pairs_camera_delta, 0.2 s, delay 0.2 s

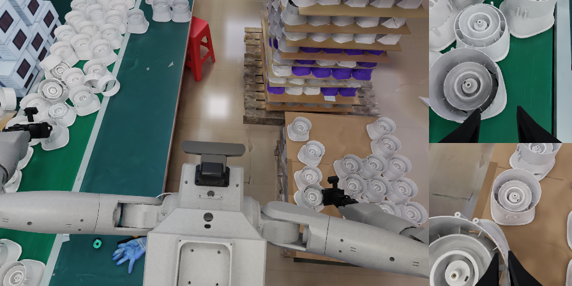R 551 242 1303, -12 -17 98, 99 -13 9, 9. L -790 -69 1219, -5 -20 98, 100 -6 3, 35. Camera 1496, 1 -49 -87

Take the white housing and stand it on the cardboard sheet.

R: position x=+51 y=+30 z=+27 rotation rx=+0.3 ry=+3.7 rz=+5.6 grip=-9 | L: position x=-1 y=+3 z=+2 rotation rx=-0.3 ry=-0.2 rz=-0.2 grip=+1
